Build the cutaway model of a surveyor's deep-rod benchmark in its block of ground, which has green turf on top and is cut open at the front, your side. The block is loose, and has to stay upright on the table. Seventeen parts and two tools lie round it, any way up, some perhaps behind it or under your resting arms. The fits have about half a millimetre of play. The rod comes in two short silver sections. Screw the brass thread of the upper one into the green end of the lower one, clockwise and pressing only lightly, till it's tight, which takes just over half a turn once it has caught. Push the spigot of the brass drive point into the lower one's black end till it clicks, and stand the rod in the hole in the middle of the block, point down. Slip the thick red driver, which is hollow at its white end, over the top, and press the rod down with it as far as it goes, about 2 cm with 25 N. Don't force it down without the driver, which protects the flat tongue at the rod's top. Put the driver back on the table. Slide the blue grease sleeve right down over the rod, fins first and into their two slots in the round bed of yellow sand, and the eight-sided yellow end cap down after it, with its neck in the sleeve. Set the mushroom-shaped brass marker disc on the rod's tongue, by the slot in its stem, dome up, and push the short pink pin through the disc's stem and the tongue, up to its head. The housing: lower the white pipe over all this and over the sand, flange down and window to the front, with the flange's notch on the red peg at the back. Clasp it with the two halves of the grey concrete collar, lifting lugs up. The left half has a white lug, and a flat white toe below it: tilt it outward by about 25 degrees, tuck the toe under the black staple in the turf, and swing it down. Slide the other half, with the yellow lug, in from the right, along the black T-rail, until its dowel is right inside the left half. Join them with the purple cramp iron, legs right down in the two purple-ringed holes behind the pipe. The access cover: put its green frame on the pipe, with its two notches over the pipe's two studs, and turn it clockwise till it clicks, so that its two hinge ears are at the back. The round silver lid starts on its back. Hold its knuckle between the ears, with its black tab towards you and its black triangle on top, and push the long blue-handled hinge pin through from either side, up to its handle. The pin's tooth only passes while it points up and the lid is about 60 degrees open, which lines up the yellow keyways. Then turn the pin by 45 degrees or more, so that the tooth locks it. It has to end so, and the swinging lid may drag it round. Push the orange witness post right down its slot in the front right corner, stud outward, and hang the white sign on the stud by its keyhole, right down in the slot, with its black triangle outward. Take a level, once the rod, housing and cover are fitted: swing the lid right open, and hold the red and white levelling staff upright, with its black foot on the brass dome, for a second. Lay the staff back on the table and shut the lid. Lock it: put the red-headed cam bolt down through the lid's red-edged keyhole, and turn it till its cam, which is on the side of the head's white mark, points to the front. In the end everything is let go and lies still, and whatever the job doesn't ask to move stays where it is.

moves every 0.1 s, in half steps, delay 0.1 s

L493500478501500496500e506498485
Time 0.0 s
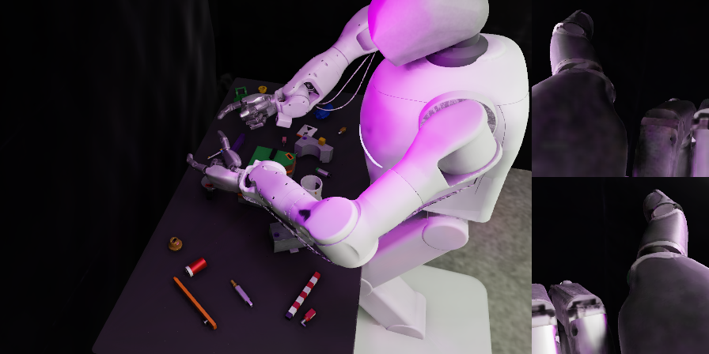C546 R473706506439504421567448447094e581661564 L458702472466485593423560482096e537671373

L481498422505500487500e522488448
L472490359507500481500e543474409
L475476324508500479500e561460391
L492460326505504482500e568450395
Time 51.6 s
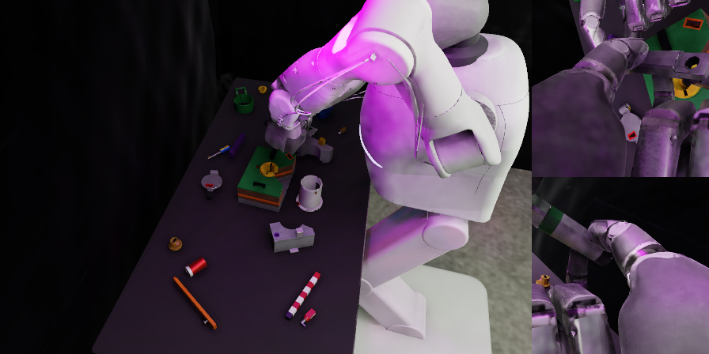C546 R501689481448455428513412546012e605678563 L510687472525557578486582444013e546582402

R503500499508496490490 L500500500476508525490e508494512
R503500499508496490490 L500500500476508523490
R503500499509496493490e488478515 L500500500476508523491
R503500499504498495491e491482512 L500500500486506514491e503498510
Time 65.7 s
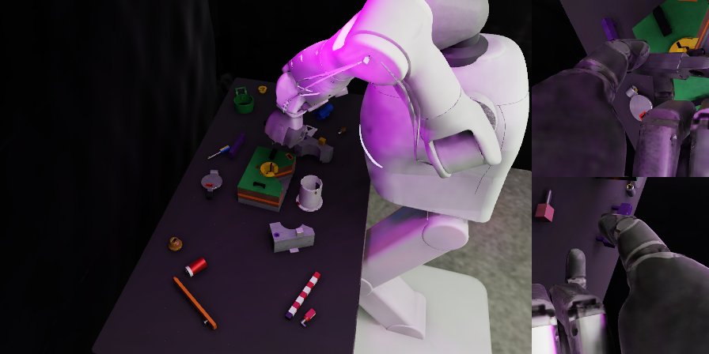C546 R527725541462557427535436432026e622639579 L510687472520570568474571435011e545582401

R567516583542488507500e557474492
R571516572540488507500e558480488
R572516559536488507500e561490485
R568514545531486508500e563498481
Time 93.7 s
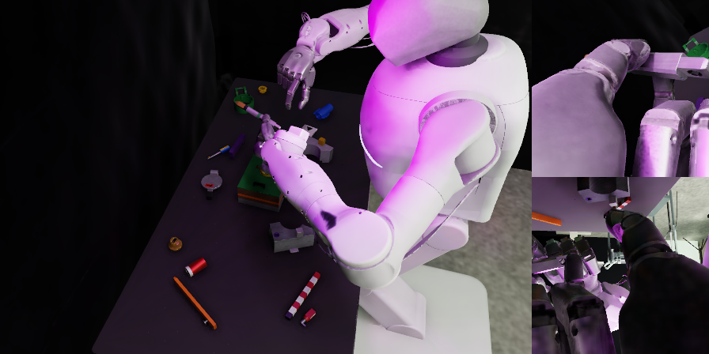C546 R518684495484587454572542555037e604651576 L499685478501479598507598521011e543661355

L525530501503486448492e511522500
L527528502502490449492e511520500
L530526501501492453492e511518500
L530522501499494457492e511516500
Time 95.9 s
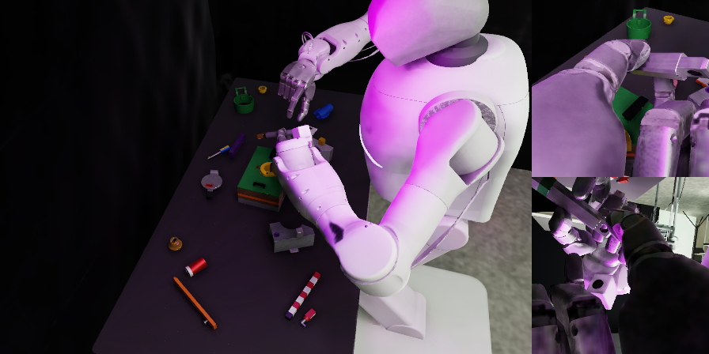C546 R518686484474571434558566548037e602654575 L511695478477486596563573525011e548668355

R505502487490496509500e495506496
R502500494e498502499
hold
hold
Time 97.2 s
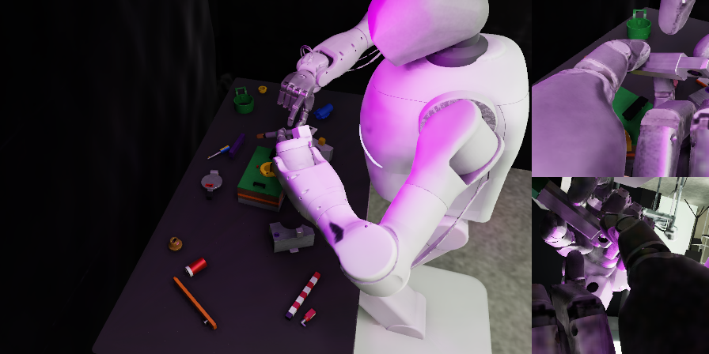C546 R517689479472565429554572544029e598658573 L511695478477486596563573525011e548668355

R498508493
R498506493e487492499
R496504494e487488499
R495504496
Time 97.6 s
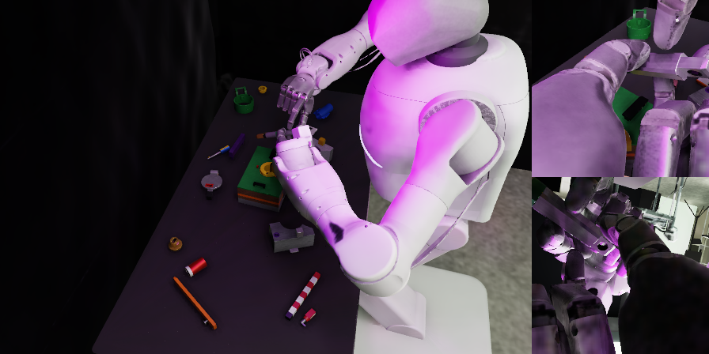C546 R517691478473565429554572545029e596657572 L511695478477486596563573525011e548668355

R498504495
R498504495
R498504495
R498504495
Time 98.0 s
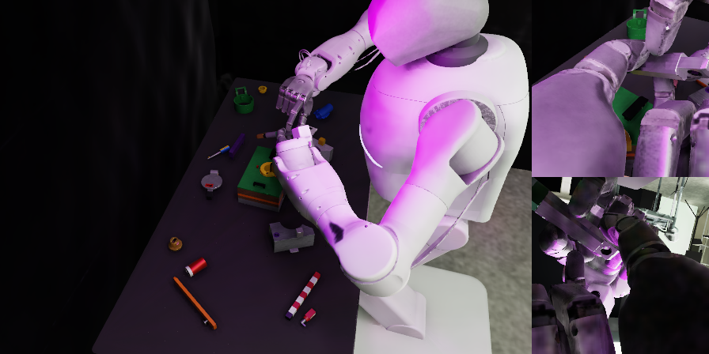C546 R516692477473565429554572544029e595658572 L511695478477486596563573525011e548668355

R498506495
R498506495
R499502497
R499502497498502499489e491490501
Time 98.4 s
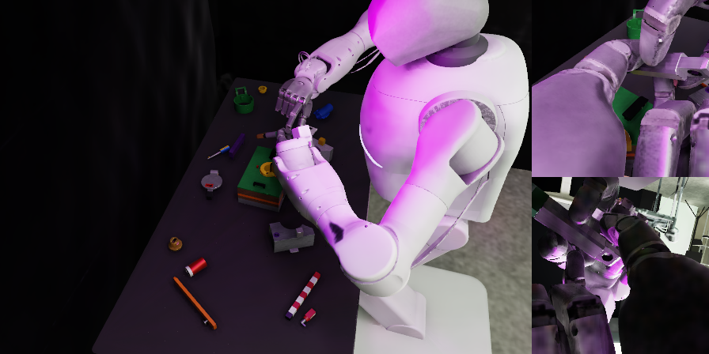C546 R516693476473565429554572544029e594658571 L511695478477486596563573525011e548668355

R498504495498502499489e489490500
R498504495
R499502497500500500484
R500500500500500500483
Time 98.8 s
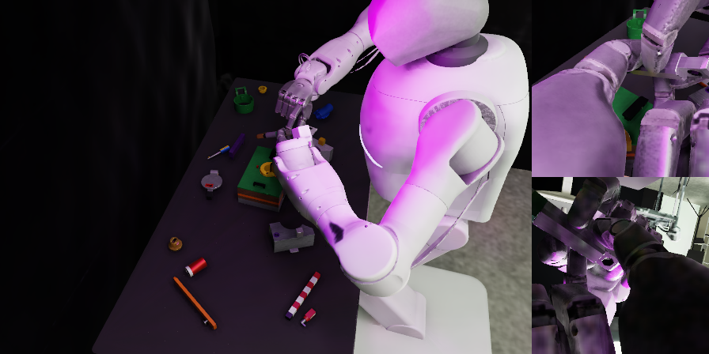C546 R515693475472564429554572544015e593657571 L511695478477486596563573526011e548668355

R500500500500500500490
R500500500500500500490
R499500502500500500490
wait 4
L500500500500500500514
L500500500500500500508
hold
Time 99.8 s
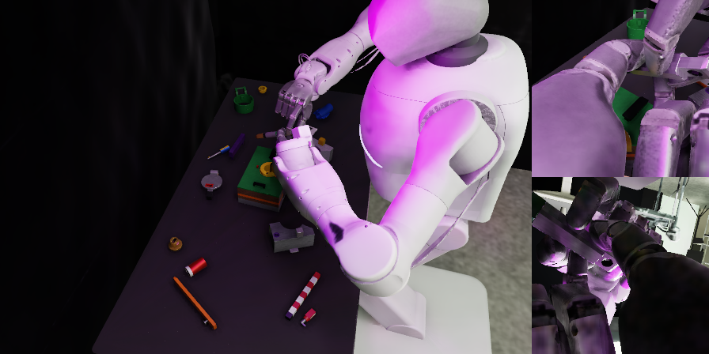C546 R515693475472564429554572544012e593657571 L511695478477486596563573526014e548668355

hold
hold
hold
L500500500500500500512
L500500500500500500512
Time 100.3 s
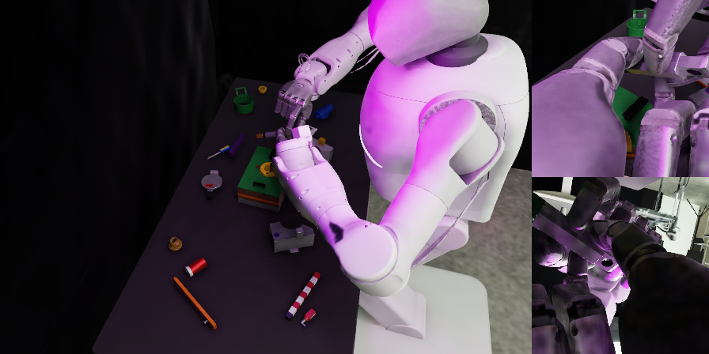C546 R515693475472564429554572544012e593657571 L511695478477486596563573526018e548668355

L500500500500500500507
hold
hold
hold
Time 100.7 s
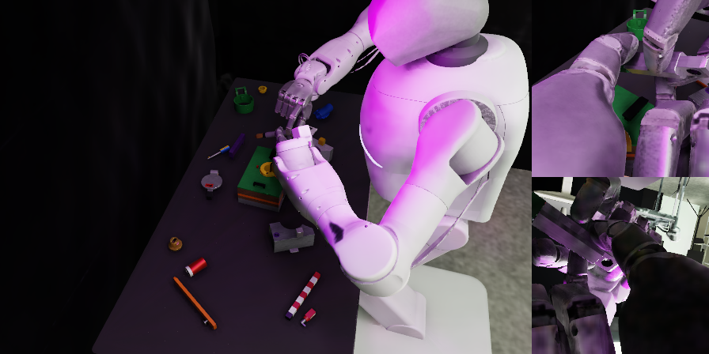C546 R515693475472564429554572544012e593657571 L511695478477486596563573526026e548668355

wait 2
L501500498
L499502491500500500513
L499506487500500500513
L498508484500500500507e498480489
L499506487e495478490
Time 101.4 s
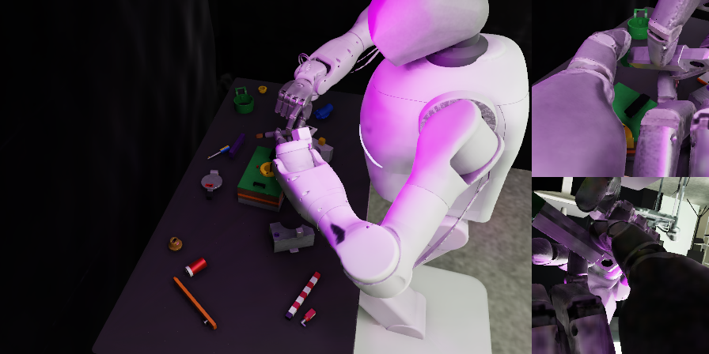C546 R515693475472564429554572544012e593657571 L511696476477486596563573525038e548667354

L496504488
L498504489
L500504489
L499504491
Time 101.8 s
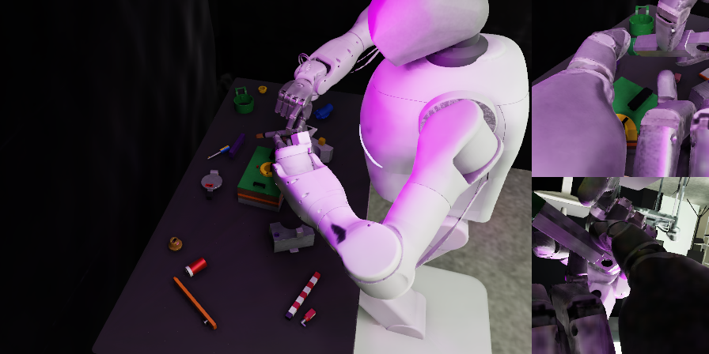C546 R515693475472564429554572544012e593657571 L511697474477486596563573526038e548664352

L499504491
L498504493
L498504493e495484496
L500504494e495482496
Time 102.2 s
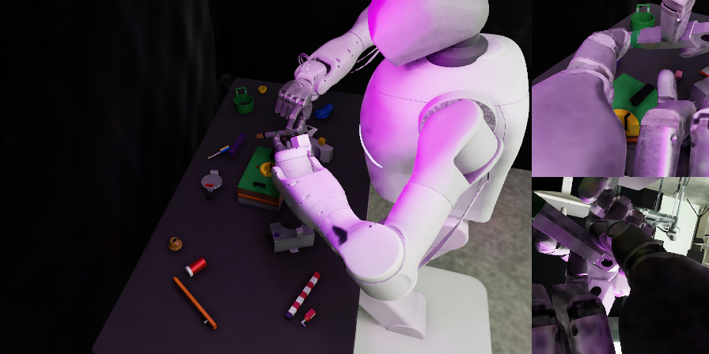C546 R515693475472564429554572544012e593657571 L511698472477486596563573525038e549663351

L497502492
L498502493
L499502491
L501504492
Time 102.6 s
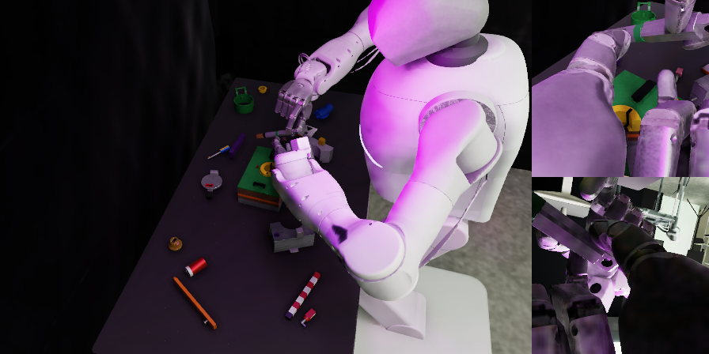C546 R515693475472564429554572544012e593657571 L510698471477486596563573526038e549661350

L500504494
L498502493
L498502493
Le494488498
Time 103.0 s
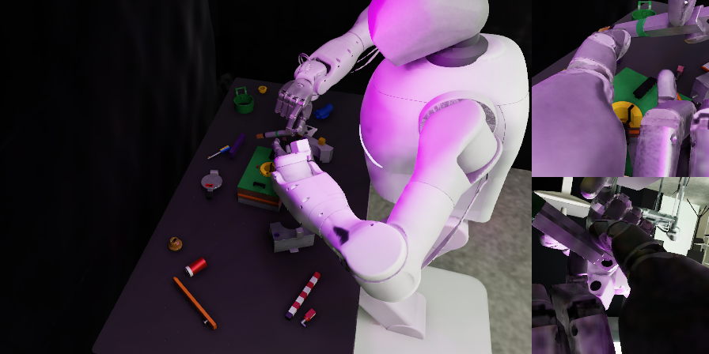C546 R515693475472564429554572544012e593657571 L510699469477486596563573526038e549660350

Le494490500
hold
hold
L492514476500492496500e513496488
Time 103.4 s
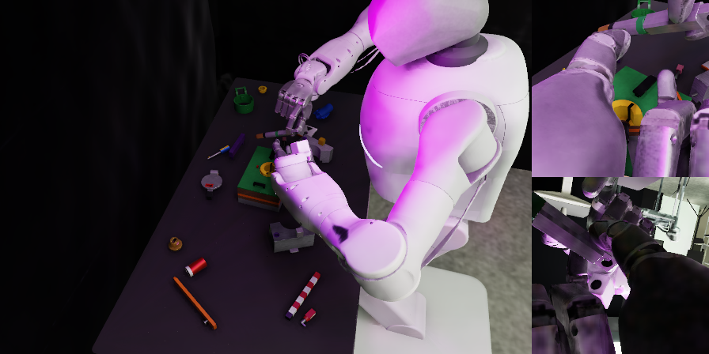C546 R515693475472564429554572544012e593657571 L510699469477486596563573525038e550659348

L478548417497476486500e542482463
L472570372493462480500e561468446
L478558389493468485500e550468459
L491524450498486495500e522486483
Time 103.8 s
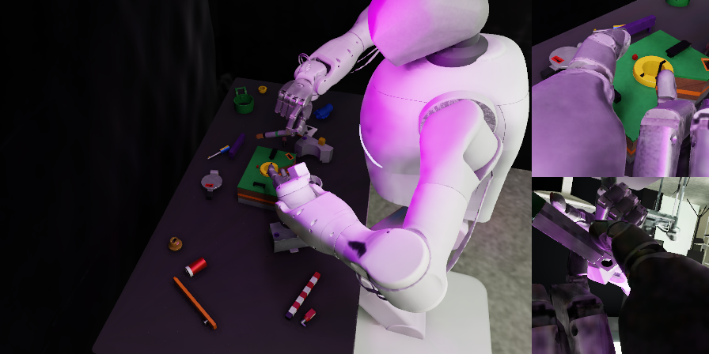C546 R515693475472564429554572544012e593657571 L506709451459492591565568535038e557655342

L497504490
hold
hold
hold
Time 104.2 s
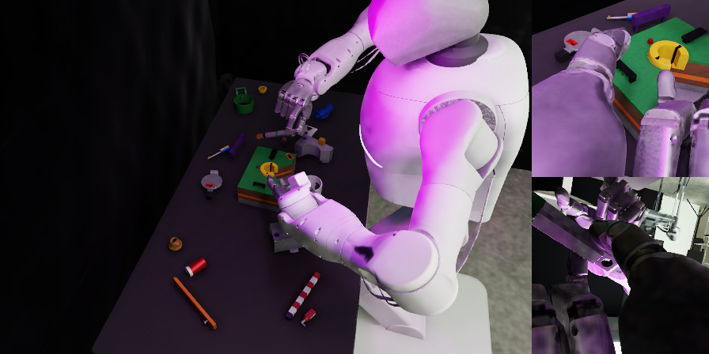C546 R515693475472564429554572544012e593658571 L505711447455493589564567537038e559654340

R491496496497504492490e499506497
R469484492485516473490e497522490
R451472488473526453490e498540482
R452472490466526444490e500548478
R464476495467520447490e502544477
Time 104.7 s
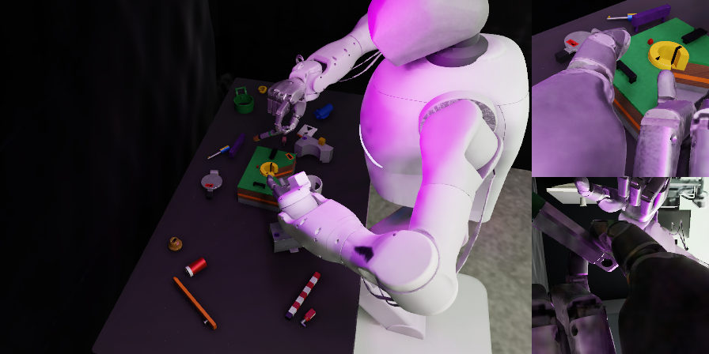C546 R508689474478560423576560525012e592663569 L505711447455493589564567537038e559654340

R479486498479510464490e502530484
R492494499492502486490e500512494
hold
hold
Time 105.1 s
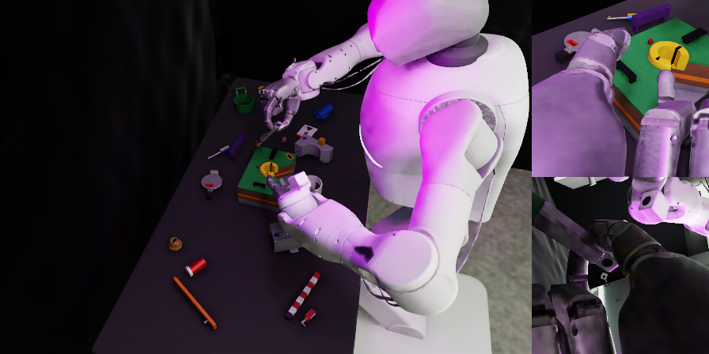C546 R504687473485554417588545513012e593668566 L505711447455493589564567537038e559654340

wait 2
R496506499494502493490e502510494
R487520501481508471490e507534481
R481536506465512450490e515558465
R483546511456512442490e523570455
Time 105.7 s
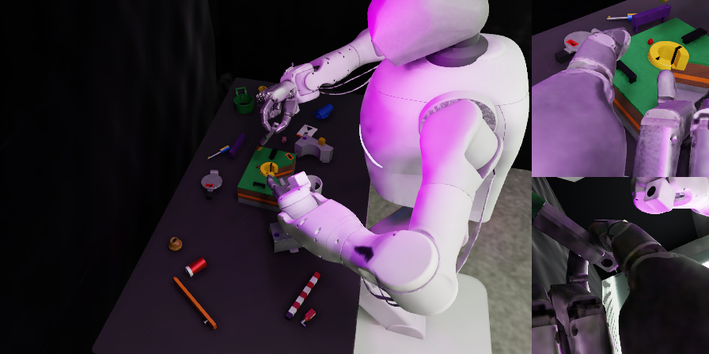C546 R502690474489547412595532505012e594673563 L505711447455493589564567537038e559654340

R489544513457510445490e527562457
R496530509471508463490e520540469
R499512504488504487490e509516486
hold
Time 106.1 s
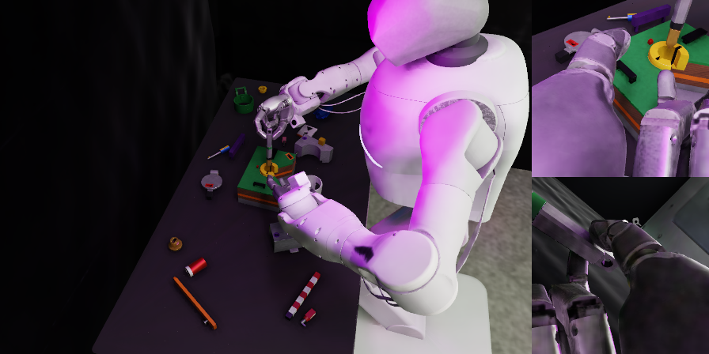C546 R500697476495526404600500494012e598684556 L505711447455493589564567537038e559654340

hold
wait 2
R501510498
R501524498
R501528498
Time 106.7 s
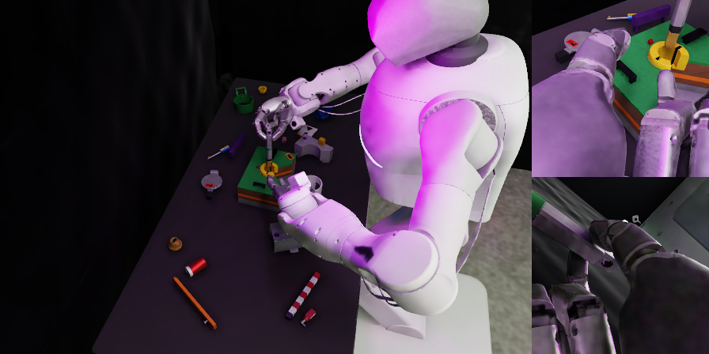C546 R500700476495525403600500494012e598684555 L505711447455493589564567537038e559654340

R501524498
R500522500502502501490
R500520500
R500518500
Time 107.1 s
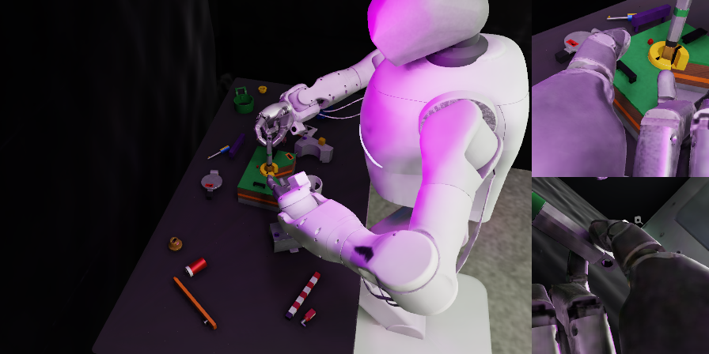C546 R500704476494526404600500494012e598685554 L505711447455493589564567537038e559654340

R500516500
R500516500
R500514500
R500510500
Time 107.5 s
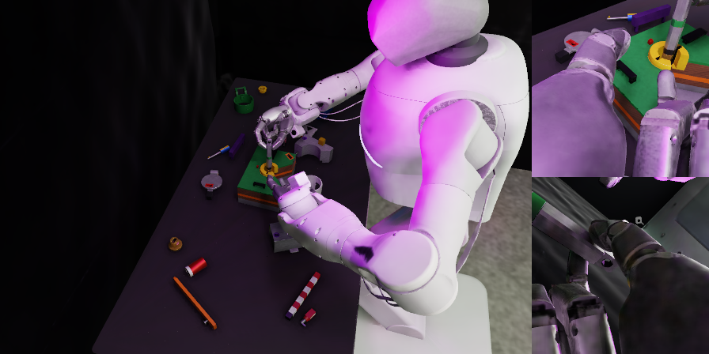C546 R500707476494526404600500493012e598686553 L505711447455493589564567537038e559654340

R500508500
R500510500
R501510498
R501510498
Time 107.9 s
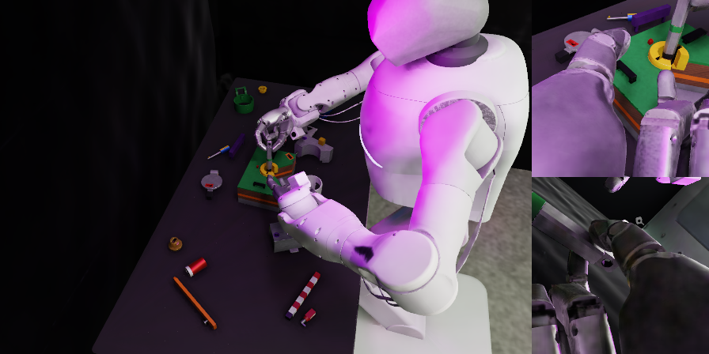C546 R500709476494526404600500493012e598687553 L505711447455493589564567537038e559654340

R500508500
R500508500
R500508500
R500508500
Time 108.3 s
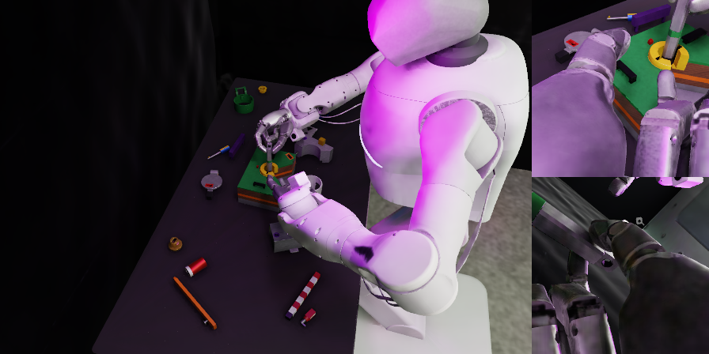C546 R500711475494526404600500493012e598687552 L505711447455493589564567537038e559654340

R500508500
R500506500
R500506500
R500506500
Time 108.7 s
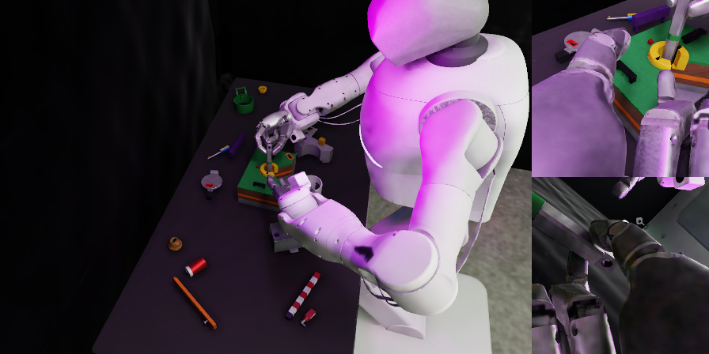C546 R500712475494526404600500494012e598687552 L505711447455493589564567537038e559654340

R500508500
R500508500
R500508500
R500506500
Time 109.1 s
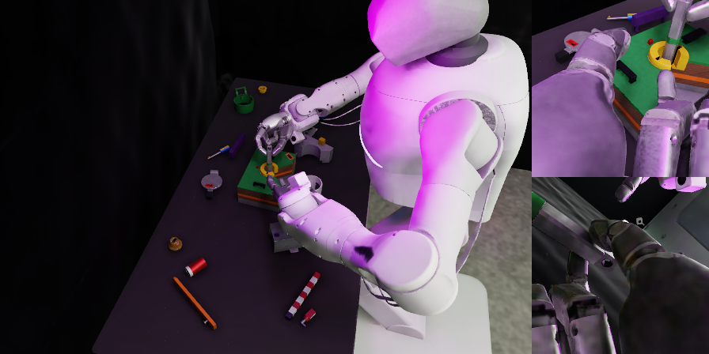C546 R500713475494526404600500494012e598688551 L505711447455493589564567537039e559654340

hold
hold
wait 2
R500500500500500500514 L500490500
R500500500500500500506 L500482500
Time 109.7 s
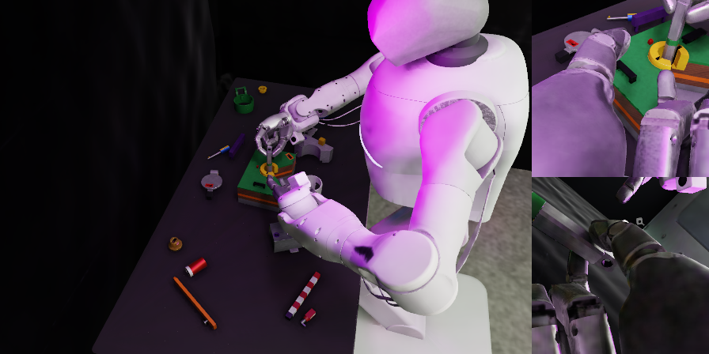C546 R500714475494526404600500494012e597688551 L505710447455493589564567537039e559654340

L500486500
R500500500500500500511 L500488500
R500500500500500500512 L501486498
R500500500500500500506 L499486497
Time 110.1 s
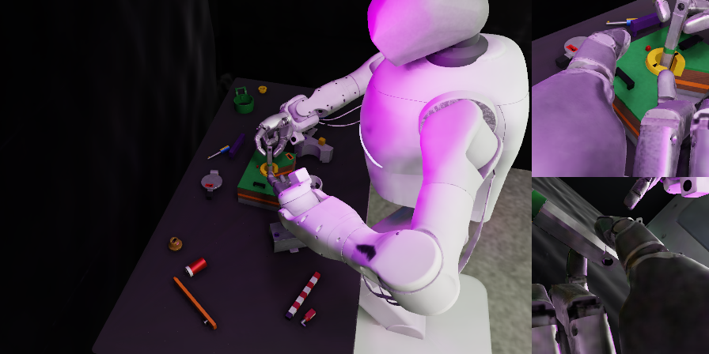C546 R500714475494526404600500493022e597688551 L506707448455493589564567537039e560653340

L498492499
hold
hold
R500500504 L500500500499500497505
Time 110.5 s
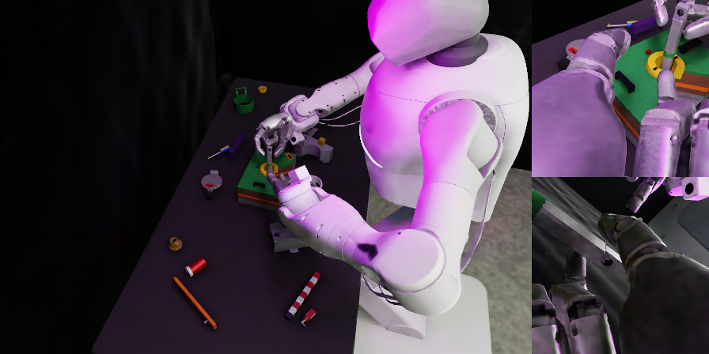C546 R500714475494526404600500493025e598688551 L505706447455493589564567537039e560652339

R501500509 L500500500499500497505
R502498511
R502498511
R503498510
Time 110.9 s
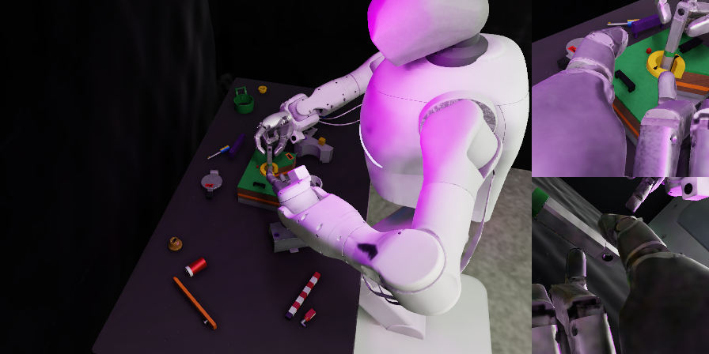C546 R501714477493526404600500493025e598687552 L505706447455494589564567537042e560652339

R503498508
R502498507
R502500507
R502500507
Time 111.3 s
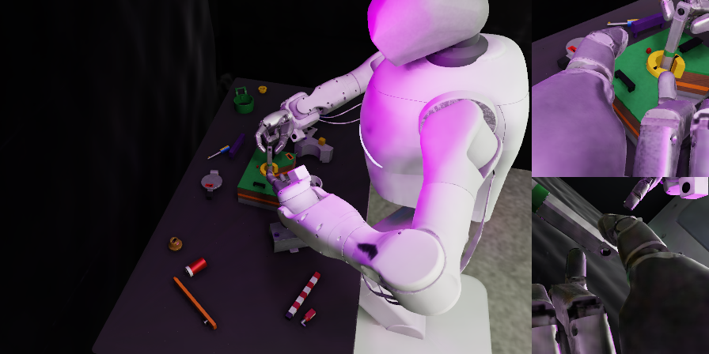C546 R501713479494526404600500493025e599687553 L505706447455494589565567537042e560652339

R502498507
R502498507
R503498508e508506497
R503498508e508506497
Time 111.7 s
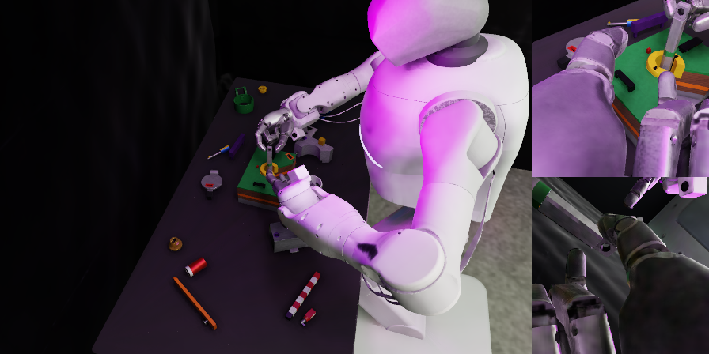C546 R501713480493526404600500493025e599687553 L505706447455494589565567537042e560652339

R502500505
R502498507
R500498504
hold
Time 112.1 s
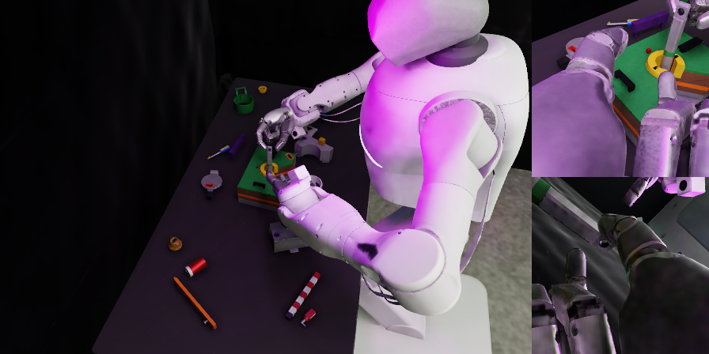C546 R502713482493526404600500493025e600687553 L505706447455494589565567537042e560652339

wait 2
Le500500500
L498502499499502504500e500500500
L497506497497502507500e499500502
L493508495494502510500e497500501
L491512495491504514500e497502503
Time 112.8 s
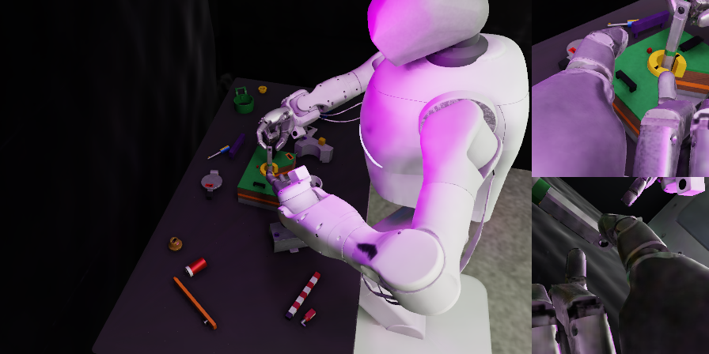C546 R502713482494526404600500493025e600687553 L505706447456494590563569535042e560652340

L489514496490504515500e495502502
L487518495489504517500e494502504
L486518492488506521500e494502504
L484518492486508525500e492502503
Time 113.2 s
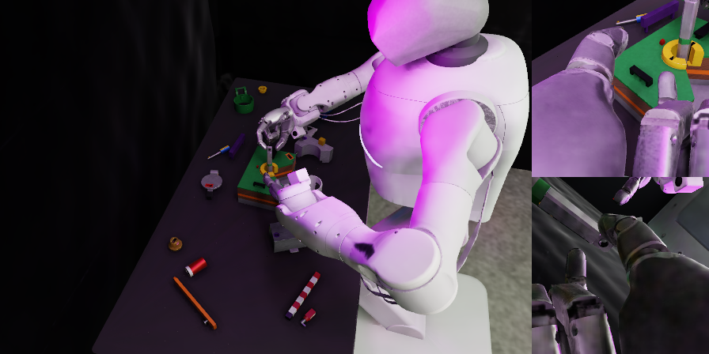C546 R502713482494526404600500493025e600687553 L502710446460496591555579528042e559652340

L479520492486510527500e492502505
L479520492485510528500e491504507
L479520492482510530500e492502505
L478522490482512531500e489502506
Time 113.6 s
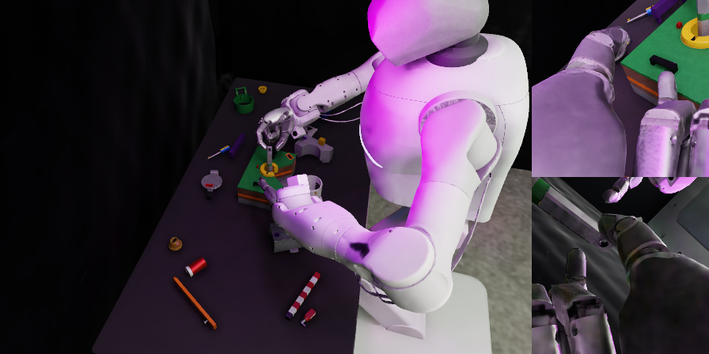C546 R502713482494526404600500493025e600687553 L498714444467499594539591515042e557653341

L476520491481514533500e489502506
L474520490479516537500e488502508
L474518490479518539500e486500508
L475518493477518538500e486500508
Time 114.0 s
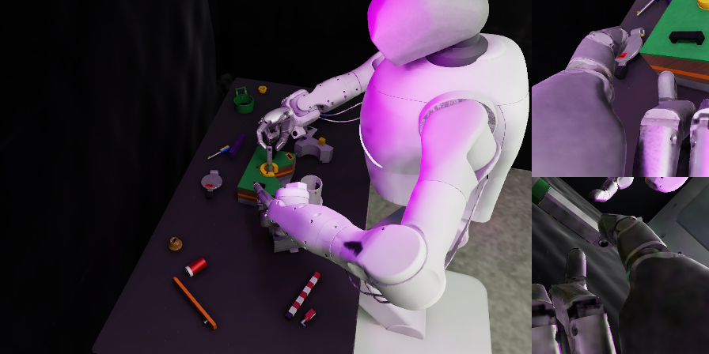C546 R502713482494526404600500493025e600687553 L493718442477506597515599497043e555653343

L475516493477520538500e486502510
L475516493477522538500e486500510
L475516493476522540500e486500510
L476514495475524542500e486498510
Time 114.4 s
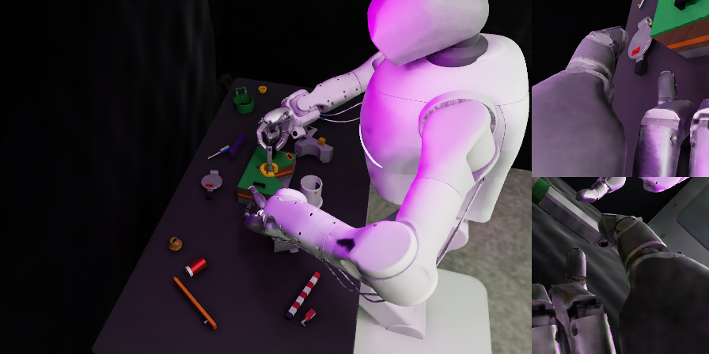C546 R502713482494526404600500493025e600687553 L487722440488519598484597480043e552653345

L476514495475528542500e485498511
L479514494474530541500e485496511
L481514495474530541500e485496511
L481512495474532541500e485496511
